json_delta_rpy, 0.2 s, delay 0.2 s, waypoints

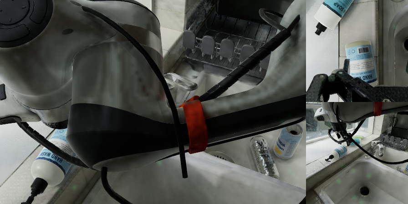R 701 239 123, 27 -33 -90, -96 -5 -27, 87. Camera 379 522 569, 35 -64 -68, -87 -49 0

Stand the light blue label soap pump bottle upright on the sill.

{"arm": {"position": {"x": 16.0, "y": 14.7, "z": -3.6}, "rotation": {"roll": -2.2, "pitch": 0.7, "yaw": 4.0}}}
